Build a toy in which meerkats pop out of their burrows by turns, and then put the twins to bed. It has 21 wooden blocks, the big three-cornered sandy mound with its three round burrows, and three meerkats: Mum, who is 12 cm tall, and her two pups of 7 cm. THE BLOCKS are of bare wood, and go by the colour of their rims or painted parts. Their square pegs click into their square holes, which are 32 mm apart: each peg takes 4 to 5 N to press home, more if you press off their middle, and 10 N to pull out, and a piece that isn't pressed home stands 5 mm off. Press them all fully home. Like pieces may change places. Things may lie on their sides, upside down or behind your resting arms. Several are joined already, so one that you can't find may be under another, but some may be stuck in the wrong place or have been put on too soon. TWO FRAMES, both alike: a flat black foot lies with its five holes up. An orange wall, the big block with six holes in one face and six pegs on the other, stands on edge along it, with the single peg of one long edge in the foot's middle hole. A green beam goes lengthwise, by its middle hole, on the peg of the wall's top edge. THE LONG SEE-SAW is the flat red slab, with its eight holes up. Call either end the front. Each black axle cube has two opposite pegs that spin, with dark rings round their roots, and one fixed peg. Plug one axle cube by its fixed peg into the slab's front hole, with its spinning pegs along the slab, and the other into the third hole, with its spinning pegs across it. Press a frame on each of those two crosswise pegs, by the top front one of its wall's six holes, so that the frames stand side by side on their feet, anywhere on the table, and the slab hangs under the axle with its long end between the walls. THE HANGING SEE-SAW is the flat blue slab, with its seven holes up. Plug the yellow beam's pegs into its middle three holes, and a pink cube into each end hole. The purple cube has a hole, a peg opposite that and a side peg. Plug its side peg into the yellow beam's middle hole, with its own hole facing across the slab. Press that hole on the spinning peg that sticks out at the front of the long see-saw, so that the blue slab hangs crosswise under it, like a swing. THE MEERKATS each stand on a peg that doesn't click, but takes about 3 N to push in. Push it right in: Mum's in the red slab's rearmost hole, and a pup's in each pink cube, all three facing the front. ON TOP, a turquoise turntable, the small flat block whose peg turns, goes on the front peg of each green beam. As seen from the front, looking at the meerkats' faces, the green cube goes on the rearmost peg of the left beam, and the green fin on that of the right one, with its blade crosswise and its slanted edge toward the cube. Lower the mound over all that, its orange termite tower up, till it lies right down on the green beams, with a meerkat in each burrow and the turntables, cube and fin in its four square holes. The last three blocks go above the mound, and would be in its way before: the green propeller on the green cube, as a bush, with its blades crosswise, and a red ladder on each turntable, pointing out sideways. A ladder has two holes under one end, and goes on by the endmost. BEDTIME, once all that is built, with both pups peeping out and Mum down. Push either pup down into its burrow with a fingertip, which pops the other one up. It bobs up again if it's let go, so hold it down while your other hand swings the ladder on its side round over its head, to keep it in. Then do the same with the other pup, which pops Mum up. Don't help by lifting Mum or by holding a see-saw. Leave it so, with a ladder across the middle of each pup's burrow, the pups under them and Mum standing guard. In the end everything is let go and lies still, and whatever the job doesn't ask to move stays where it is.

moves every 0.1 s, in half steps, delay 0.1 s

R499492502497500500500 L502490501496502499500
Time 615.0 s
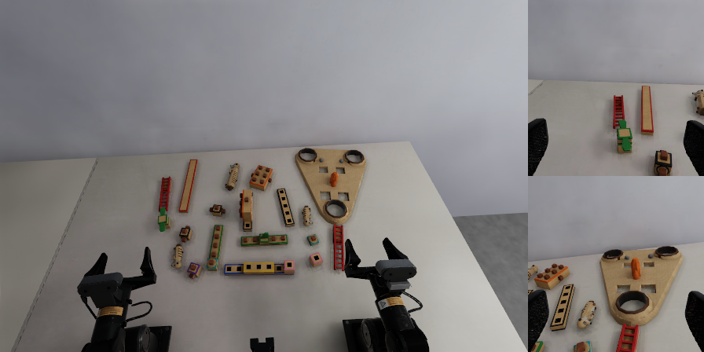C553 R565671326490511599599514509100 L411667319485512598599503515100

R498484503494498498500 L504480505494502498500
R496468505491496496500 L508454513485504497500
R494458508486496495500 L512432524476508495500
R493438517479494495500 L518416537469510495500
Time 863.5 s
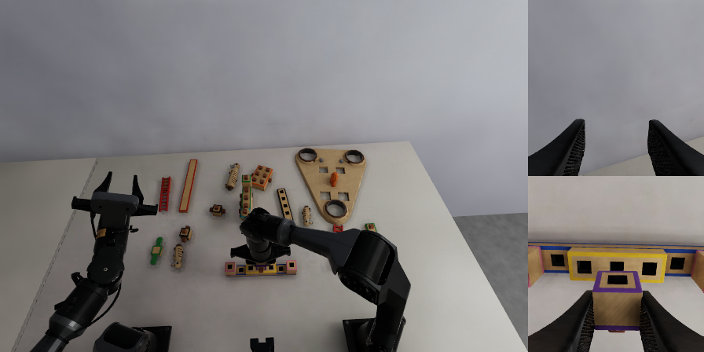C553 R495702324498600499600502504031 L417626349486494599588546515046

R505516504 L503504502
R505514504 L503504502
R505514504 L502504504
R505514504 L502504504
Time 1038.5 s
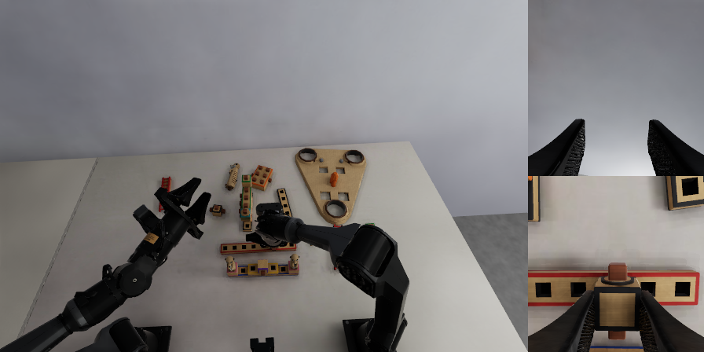C553 R505710345502596527600497504031 L465629342545499589476403511046

R492486501503500507490 L508580520481502530500
R492486501503500507490 L505590521478504534500
R492486501503500507490 L503578517482504529500
R492486501503500507490 L502582514480506528500
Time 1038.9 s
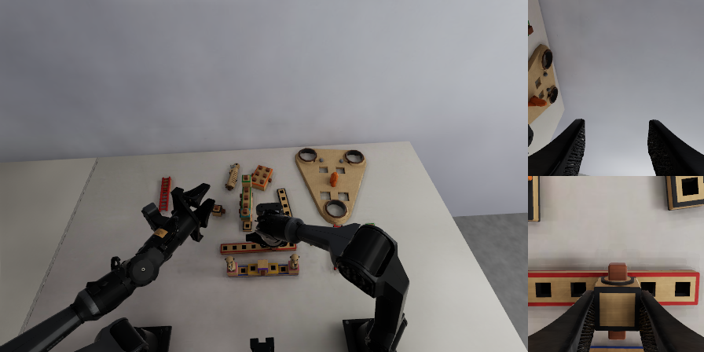C553 R505710345502596527600497504031 L465640345544514589491402519046

R492486501503500507490 L499592514478508531500
R492488504 L500582510480506528500
R494490505 L498588506477510528500
R494492505 L496596505475512531500
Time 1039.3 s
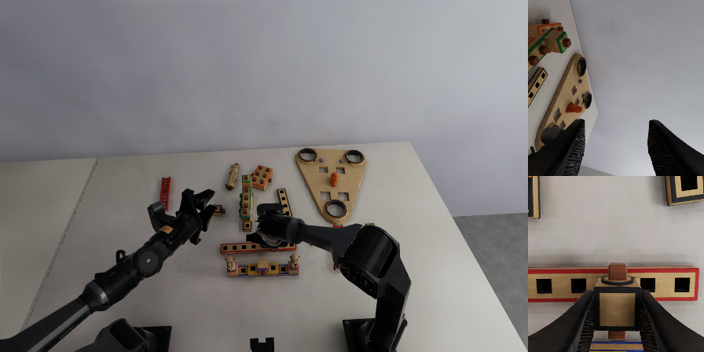C553 R505710344501597526600498503031 L465651348544530585508405529046

R494492505 L495584504478508524500
R494492505 L496588499477512525500
R494490505 L492594497474516526500
R494490505 L494582495476514522500
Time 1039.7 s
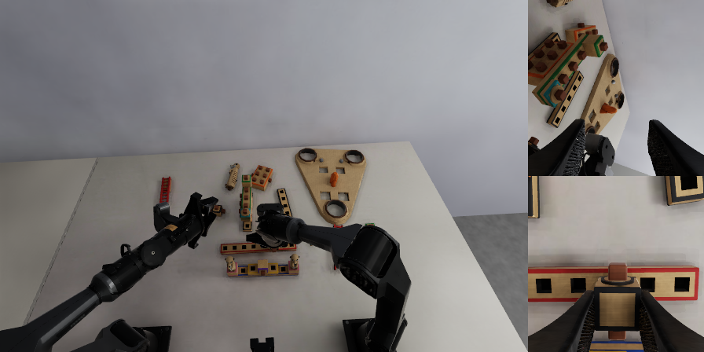C553 R505710344501597526600498503031 L464663349544544578522410539046

R494492505 L494586491475518521500
R494492505 L492592487473520520500
R494492505 L495576487477518515500
R494492505 L497580480473522513500
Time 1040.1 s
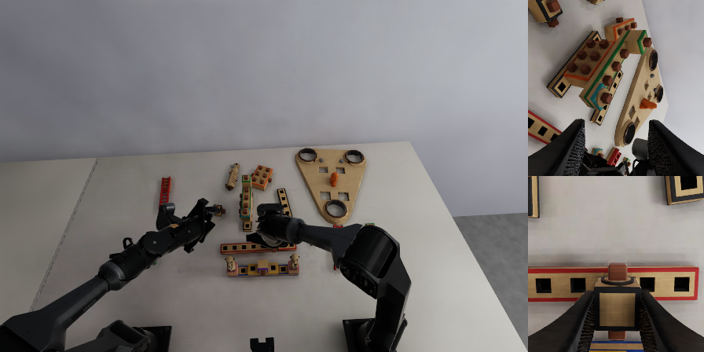C553 R505710344501597526600498503031 L463673348544557569536418545046

R494490505 L496588475469526512500
R494492505 L496572478477520508500
R494494505 L499566474476522502500
R494496505 L497564473476524500500
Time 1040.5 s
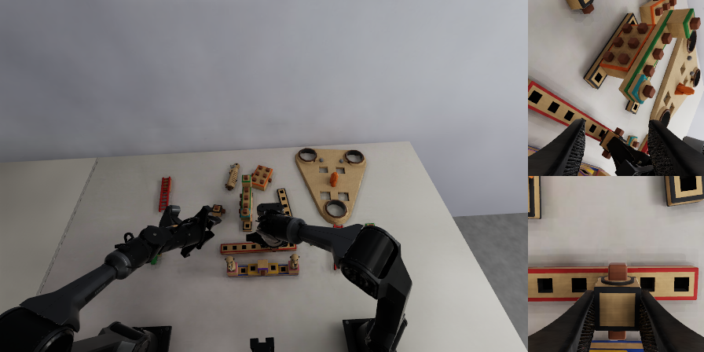C553 R505709344501597526600498503031 L461685346548569555548427549046

R494496505 L500560473477522498500
R494496505 L505552469477524494500
R495496504 L504544471481524489500
R494494505 L504540471482522487500
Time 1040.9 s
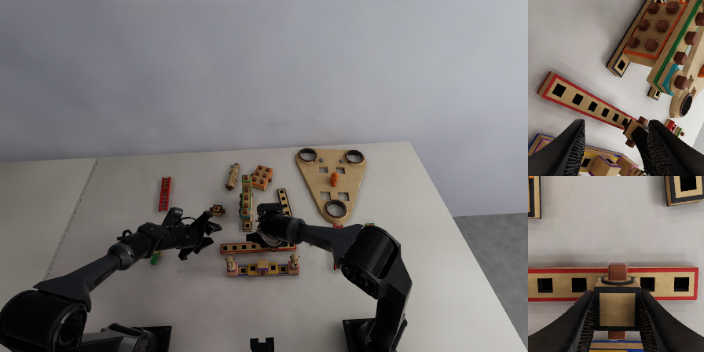C553 R505709344501597526600498503031 L461691343553573543554432549046

R495496504 L506532475485518489500
R495496504 L508526476488518486500
R495496504 L506524475488520479500
R495496504 L506522477490520476500
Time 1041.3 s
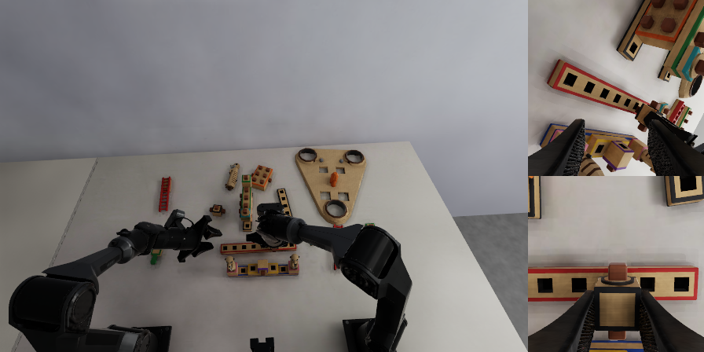C553 R505709344501597526600498503031 L461695341561572532556432547046

R495496504 L507512480495520469500
R495496504 L506504485497520463500
R496496505 L505496489501516464500
R498498503 L506492492503510468500
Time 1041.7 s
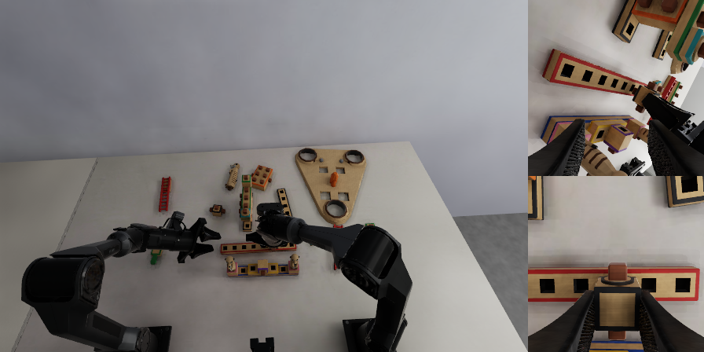C553 R505709344500596526600499503031 L460697339574563523551425542046

R498498503 L505494494501506478500
R498498503 L506498492498502486500
R498498503 L507502490494500491500
R498498503 L506502492495500494500
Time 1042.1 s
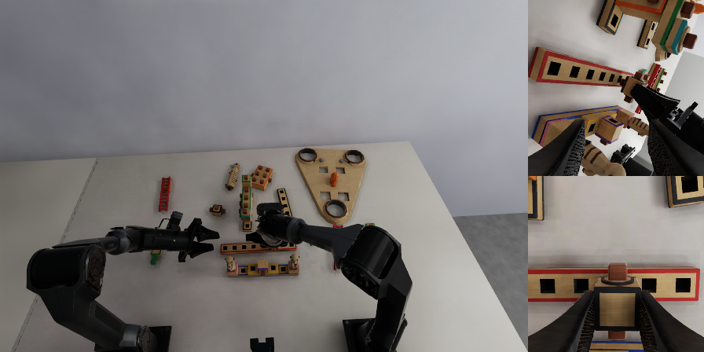C553 R504709344500596526600499503031 L460696340582553521544418537046

L506504492492500494500
L504504491492498494500
L506504492494498495500
L506504492494500495500
L507504490494500495500
L504502491494498495500
L504504491494498495500
L506504492494500495500
L507504490494500495500
R500500500497498500490 L507502490494498495500
R500498503493496503490 L504504491494498495500
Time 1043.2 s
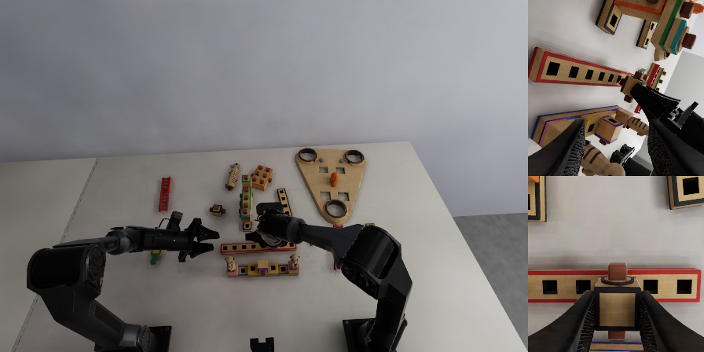C553 R504709344499596527600500504031 L460696340582553522543418536046

R499500502494496501490 L504504491494498495500
R503502500 L504504491494500495500
R505504496 L507504490494500495500
R506504495 L506502492494498495500
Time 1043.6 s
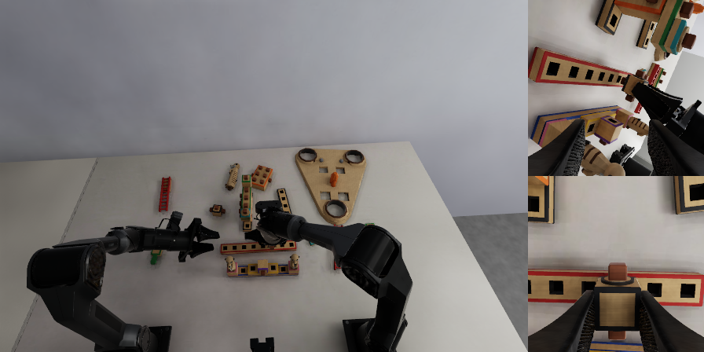C553 R503708345497597526600501506031 L460696340582553522543418536046

R506504495 L506504492494498495500
R506504495 L504504491494498495500
R506506495 L504504491494500495500
R506506495 L504504491494500495500
R507504497 L507504490494500495500
R507504497 L507504490494500495500
R507504497 L506504492494500495500
R505504496 L504504491494498495500
R505504496 L504504491494498495500
R505504496 L507504490494500495500
R504504498 L507504490494500495500
R504504498 L504504491494500495500
R504504498 L504504491494498495500
R504504498 L507502490494500495500
R507502497497502498490 L507504490494500495500
R510500497 L506504492494500495500
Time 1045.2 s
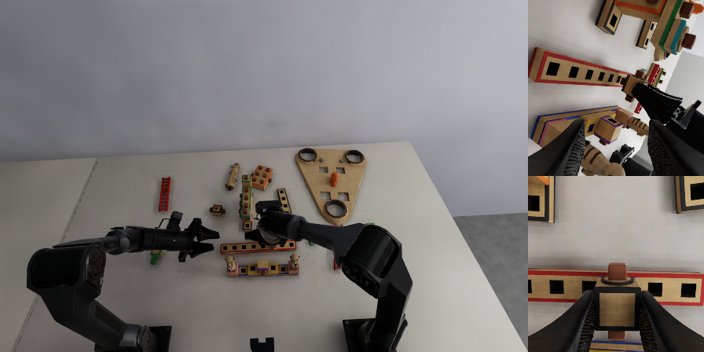C553 R503708345497597525600501506031 L460696340582553522543418536046

R508502496 L504504491494498495500
R507502497 L504504491494498495500
R504500498 L505504489494500495500
R504502498 L507504490494500495500
R504500498 L506504492494500495500
R504500498 L504504491494500495500
R504500498 L504502491494498495500
R504502498 L507504490494500495500
R504500498 L507504490494500495500
L504504491494500495500
L504504491494498495500
L507504490494500495500
L507504490494500495500
R502504497 L504504491494500495500
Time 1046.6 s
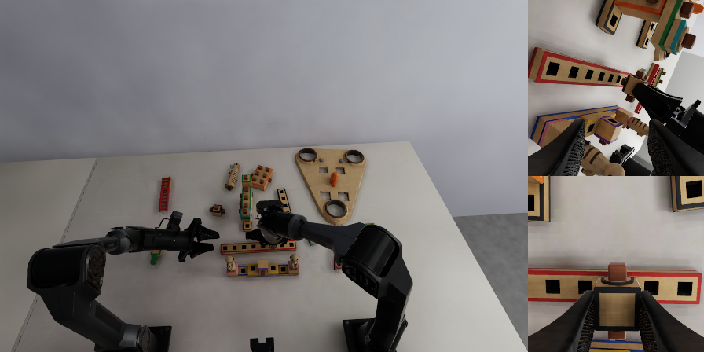C553 R504708345498597524600501505031 L460696340582553522543418536046

R502508497 L504504491494498495500
R502510497 L507502490494500495500
R502512497 L507504490494500495500
R504514498 L506504492494500495500
R503516500 L504504491494498495500
R500516503 L504502491494498495500
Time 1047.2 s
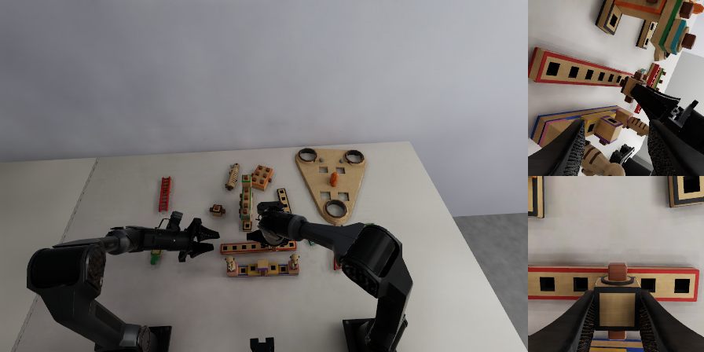C553 R505709344499597524600500505031 L460696340582553522543418536046

R498518503 L505504489494500495500
R498514503 L507504490494500495500
R498512503 L507504490494500495500
R498510503 L504504491494500495500
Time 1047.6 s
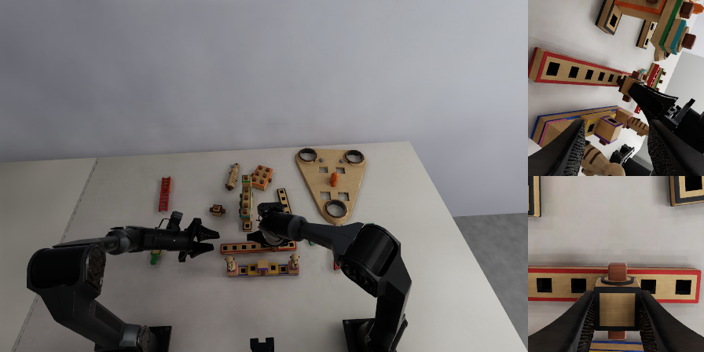C553 R505710344499597523600500505031 L460696340582553522543418536046

R499510502 L504504491494498495500
R498508503 L507502490494500495500
R498508503 L507504490494500495500
R498508503 L506504492494498495500
R498508503 L504504491494498495500
R499508502 L504504491494500495500
R499508502 L504504491494500495500
R499508502 L507504490494500495500
R499508502 L507504490494500495500
R499508502 L506504492494500495500
R498498499499500502490 L504504491494498495500
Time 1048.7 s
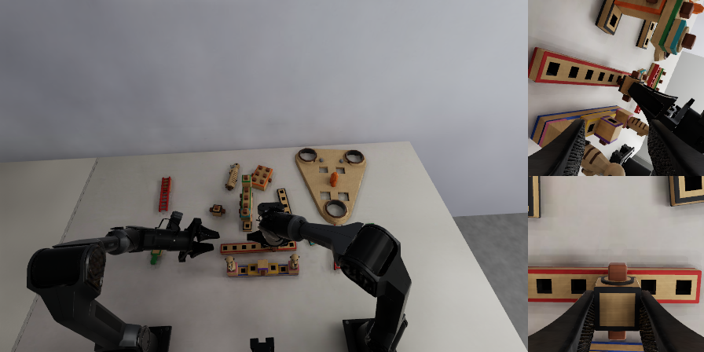C553 R505710344499597523600500505031 L460696340582553522543418536046

R498488496 L504502491494498495500
R499488494 L507504490494500495500
R500490493 L507504490494500495500
R502490494 L504504491494500495500
R502490494 L504504491494498495500
R501490496 L506504492494500495500
R500490497 L507504490494500495500
R498490499 L507502490494500495500
R498492499 L504504491494500495500
R497494500 L504504491494498495500
R497496500 L506504492494498495500
R497496500 L507504490494500495500
R497496500 L505504489494500495500
R497496500 L504504491494498495500
R497496500 L504504491494500495500
R497496500 L507504490494500495500
R497496500 L507504490494500495500
L504504491494500495500
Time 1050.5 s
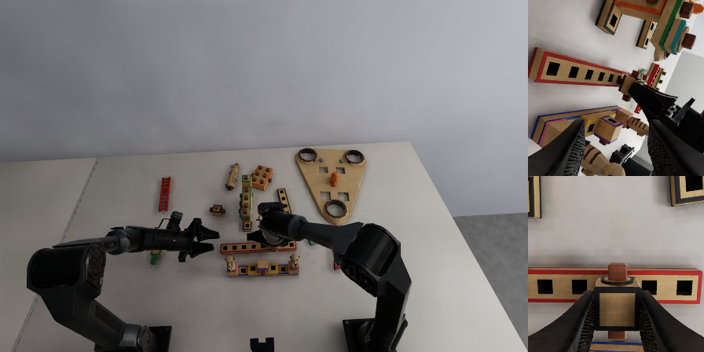C553 R505710345498597523600501505031 L460696340582553522543418536046

L504504491494498495500
L507504490494500495500
L507504490494500495500
L504504491494500495500
L504504491494498495500
L507504490494500495500
R502494494 L507504490494500495500
R501488491 L504504491494500495500
R503488490 L504504491494498495500
R504490491 L506504492494500495500
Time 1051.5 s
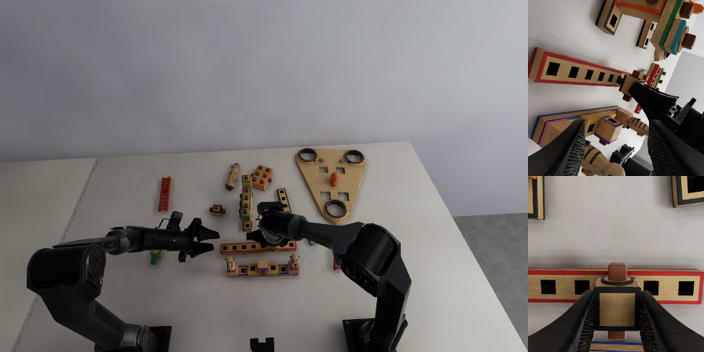C553 R504710345498597523600501504031 L460696340582553522543418536046

R505492494 L506504492494500495500
R505496494 L507504490494500495500
R504496495 L507504490494500495500
R502498497 L504504491494500495500
R500498497 L504502491494498495500
L506504492494498495500
R498502499 L507504490494500495500
R498506499 L505504489494500495500
R498506499 L504504491494498495500
R498504499 L504504491494498495500
R500504497 L507504490494500495500
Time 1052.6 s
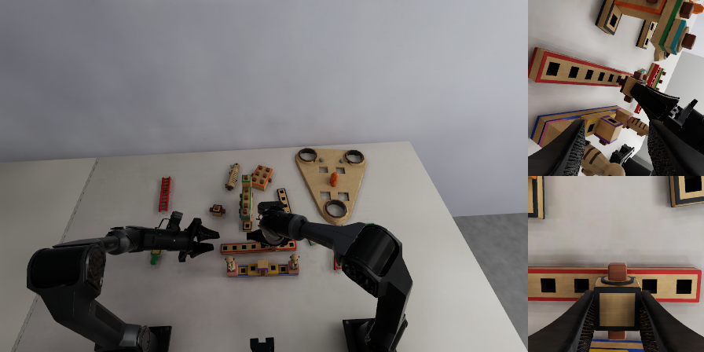C553 R505709344498597523600501504031 L460696340582553522543418536046

R500504497 L507504490494500495500
L505504489494500495500
L504504491494498495500
L506504492494498495500
L507504490494500495500
L505504489494500495500
L504504491494500495500
L504504491494500495500
L506504492494500495500
L507504490494500495500
R501494498 L505502489494500495500
R502488497 L504504491494500495500
R504490495 L506504492494500495500
R504490495 L507504490494500495500
R502490497 L507504490494500495500
R504490498 L504504491494500495500
R503490500 L504504491494498495500
R502490501 L506504492494500495500
R500490503 L507504490494500495500
R498490503 L505504489494500495500
R496496505 L504504491494500495500
R496502505 L504504491494500495500
R496500505 L507504490494500495500
L507504490494500495500
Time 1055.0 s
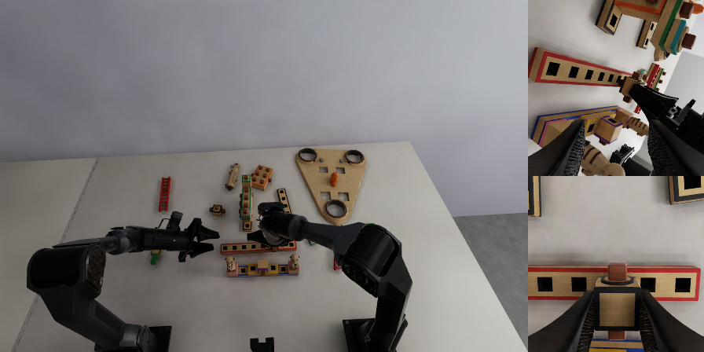C553 R505710344499597523600500504031 L460696340582553522543418536046

R498498503 L505504489494500495500
R498498503 L504504491494498495500
R498498503 L504504491494500495500
R498498503 L507504490494500495500
R498498503 L507504490494500495500
R498498503 L505504489494500495500
R498498503 L504504491494498495500
R498498503 L504504491494500495500
R498498503 L507504490494500495500
R498498503 L507504490494500495500
R498498503 L505504489494500495500
R499490502 L504504491494498495500
R500482503 L504504491494498495500
R502484501 L505504489494500495500
R503488500 L507504490494500495500
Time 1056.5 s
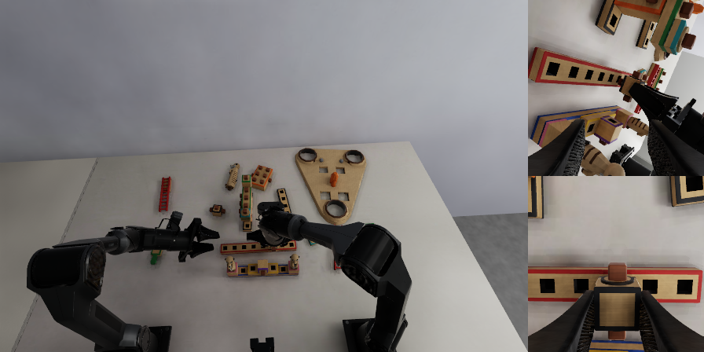C553 R505710344498597523600501504031 L460696340582553522543418536046

R503490500 L507504490494500495500
R503490500 L505504489494500495500
R503490500 L504504491494498495500
R504490498 L506504492494500495500
R504490498 L507504490494500495500
R504490498 L505504489494500495500
R504490498 L504504491494500495500
R504490498 L506504492494500495500
R504492498 L507504490494500495500
R503494500 L507504490494500495500
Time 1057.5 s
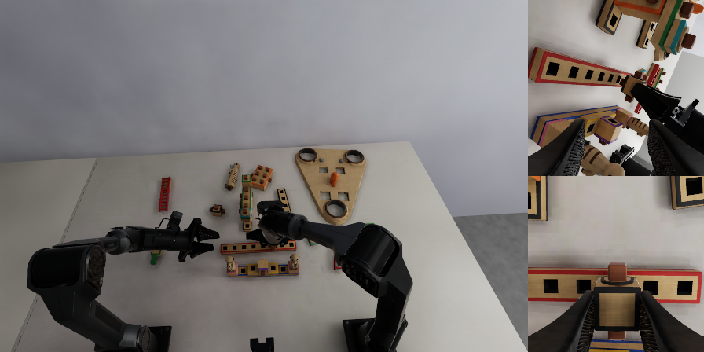C553 R504709345498597524600501505031 L460696340582553522543418536046

L504504491494500495500
L504504491494498495500
L506504492494500495500
L507504490494500495500
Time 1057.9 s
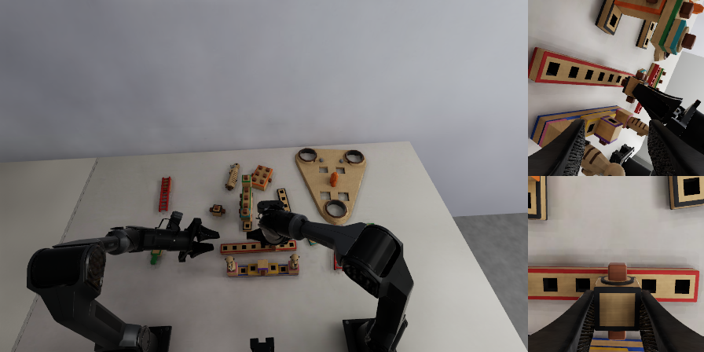C553 R505708345498597523600501505031 L460696340582553522543418536046

R498504499 L505504489494500495500
R498508499 L504504491494500495500
R497510498 L506504492494500495500
R497512498 L507502490494500495500
R498516496 L507504490494500495500
R498520496 L504504491494500495500
R497522498 L504502491494498495500
R495524496 L506504492494498495500
R497522498 L506504492494500495500
R497518498 L505504489494500495500
R498516496 L505504489494500495500
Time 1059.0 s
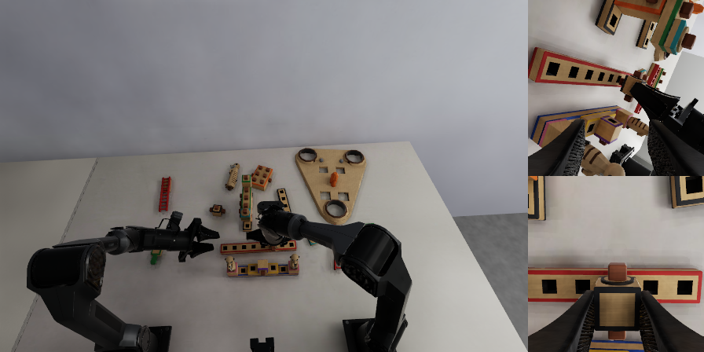C553 R504709345498597523600501504031 L460696340582553522543418536046

R498516496 L507504490494500495500
R500516497 L506504492494500495500
R498516499 L504504491494500495500
R498516499 L504504491494500495500
R500516497 L507504490494500495500
R497514498 L507504490494500495500
R497514498 L504504491494500495500
R498514499 L504504491494498495500
R498514499 L507504490494500495500
R498514499 L507504490494500495500
R497514498 L505504489494500495500
R498514496 L504504491494498495500
R500512497 L504504491494500495500
R500510497 L507504490494500495500
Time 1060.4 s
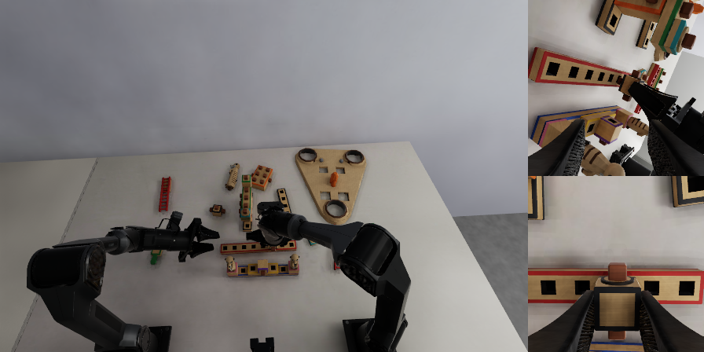C553 R504710345498597523600501504031 L460696340582553522543418536046

R498510499 L507504490494500495500
R498510499 L504504491494500495500
R498508499 L504504491494498495500
R500508497 L507504490494500495500
R500508497 L507504490494500495500
R500508497 L505504489494500495500
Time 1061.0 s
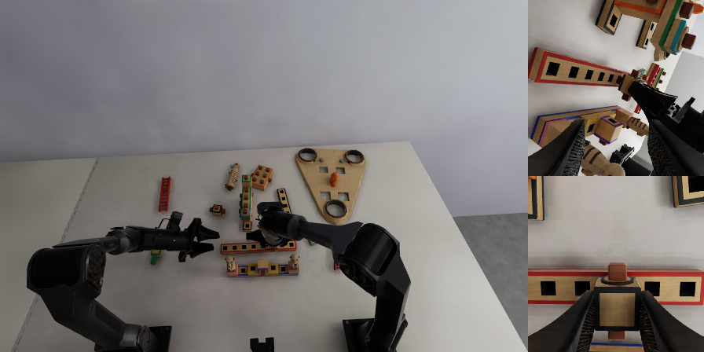C553 R504710345498597523600501504031 L460696340582553522543418536046

R500508497 L504504491494498495500
R502506497 L504504491494498495500
R501504496 L507504490494500495500
R500504497 L507504490494500495500
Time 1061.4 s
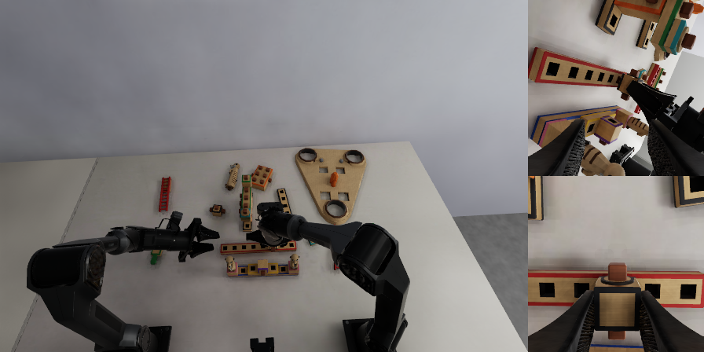C553 R504711345498597523600501504031 L460696340582553522543418537046

L507504490494500495500
L504504491494498495500
L504504491494498495500
L504502491494500495500
L505502494494500495500
L506502492494500495500
L505502494495500496500
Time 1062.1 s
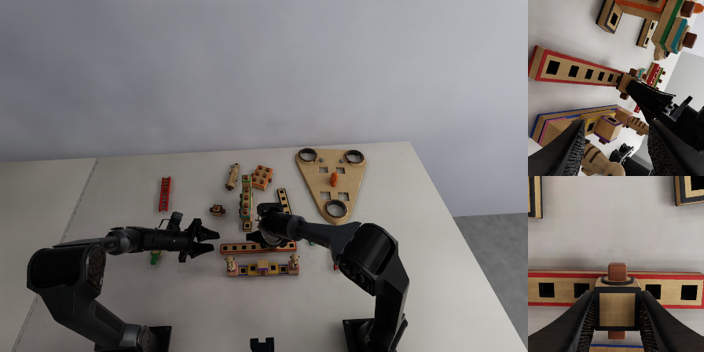C553 R504711345498597523600501504031 L460696339582552521543418537046

L505502494495500496500
L505502494495500496500
L505502494495500496500
L504502495495500496500
L504502495
L501502496
hold
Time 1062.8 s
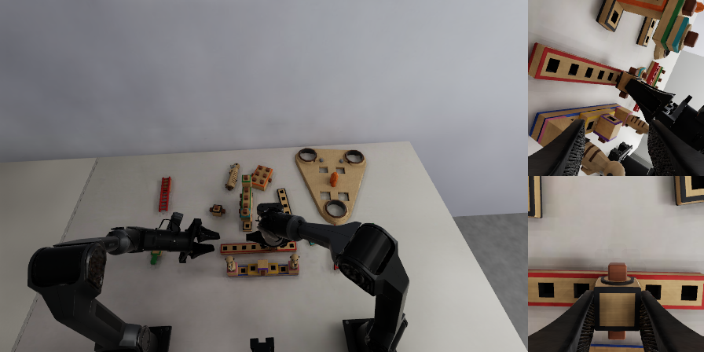C553 R504711344498597523600501504031 L461696339583552521542418538046

L502502497
L502502497
L502502497
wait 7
R504508495
R507516490497504498490
R511524485495504496490
R515532479492504494490
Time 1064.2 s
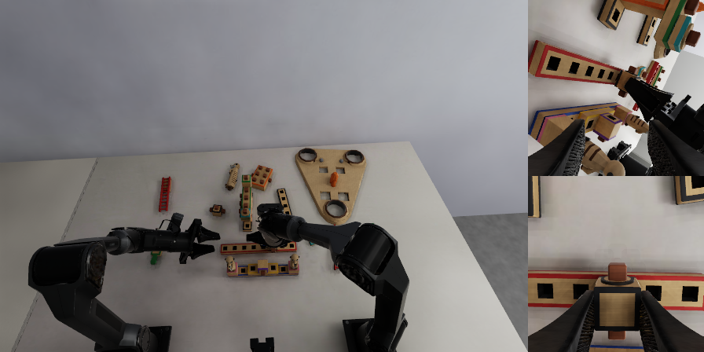C553 R504712344498597523600501504031 L461696339583552520542418539046

R518534478490504493490
R519534477490504490490
R518530478490504490490
R518528478490504490490
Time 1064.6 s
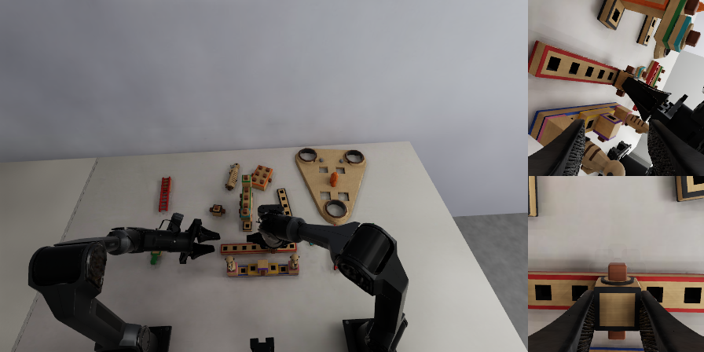C553 R504713344498597523600501503031 L461696339583552520542418539046

R507514490495500496490
R496498502502498501490
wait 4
R501502498500500500520
R501502498500500500520
R500502500500500500516
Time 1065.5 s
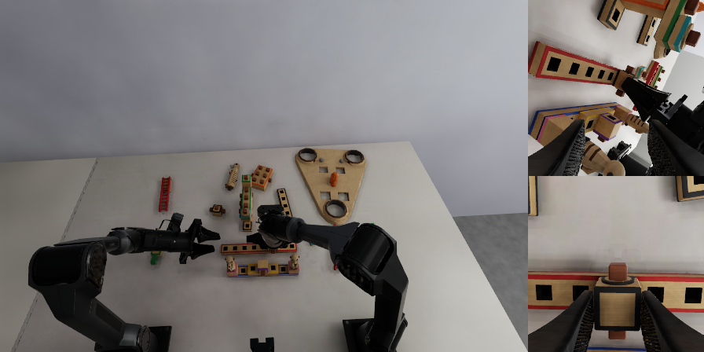C553 R504713344498597524600501504040 L461696339583552520542418539046

hold
hold
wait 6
R498484499 L501500506492500501500
R498472499 L502500514482500502500
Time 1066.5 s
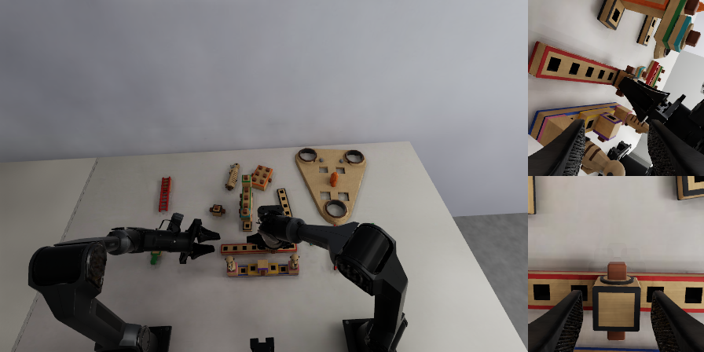C553 R504714344499597523600501504049 L461697339583552520541418539046

R499452494 L503500527472500505500
R503436490 L503500534466502510500
R513422492500506503500 L499502536463502513500
R521414498502508504500 L496506536464500516500
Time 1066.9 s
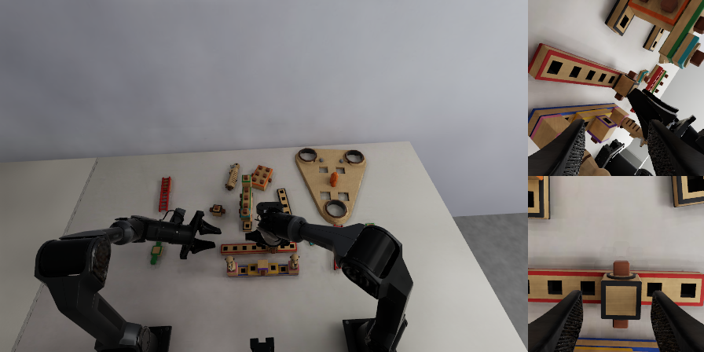C553 R504707344498597525600501504049 L461697343582556513542426553046

R520428502500508503500 L495506528472498515500
R530430509499512504500 L495506528476496517500
R540426516501514506500 L493506530477496518500
R543426516501516506500 L492504531479494519500
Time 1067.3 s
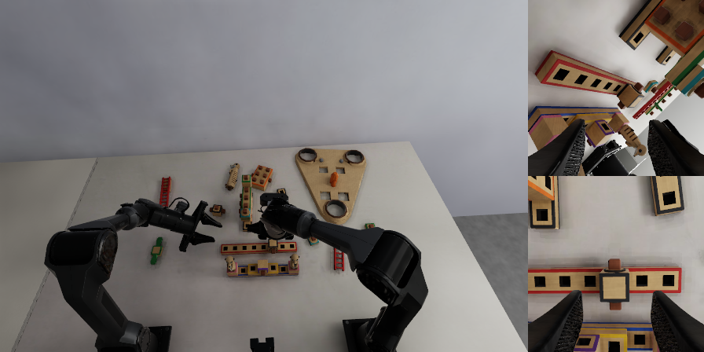C553 R506696345496596527600504499049 L460698348577564504546440565046

R546424515503516507500 L489506536479492522500
R549424513503516507500 L486506539478488524500
R545434510501514506500 L489504536482490522500
R543438506501512506500 L485504541482484524500
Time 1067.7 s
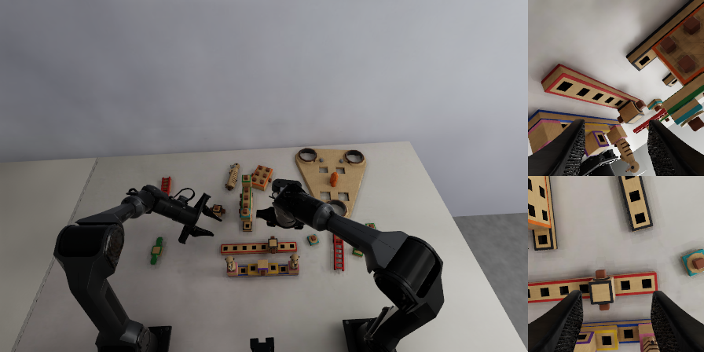C553 R513684349496595530599508491049 L459699354570572498548455575046

R540442502501512506500 L482504549482482529500
R530458499499508504500 L480504559482474532500
R517476497498504503500 L477502562483472534500
R508488496 L477500562487468532500
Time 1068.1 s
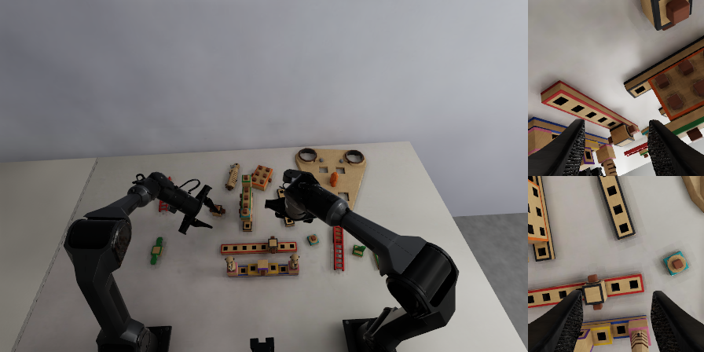C553 R518677350496595531598509485049 L457700360561579496545469583046

R506492495 L476498564489466532500
R505492496 L475496566492464531500
R505492496 L478492565496464529500
R505492496 L483492547499476522500
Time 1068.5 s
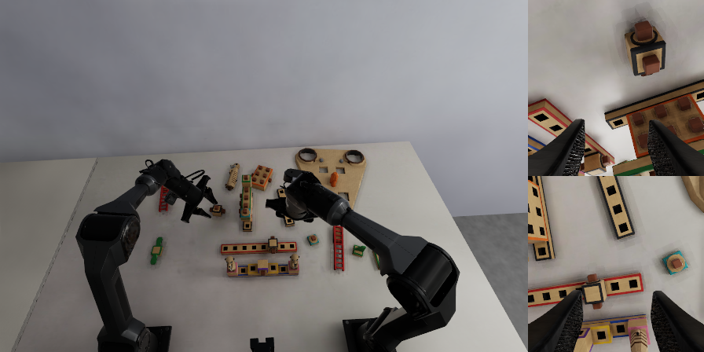C553 R518677350495595531598510485049 L453700370546589499533484593046

R506492495 L487492542502478518500
R506492495 L488492541503480517500
R504492495 L488490541504478515500
R502494497 L491490533505484511500
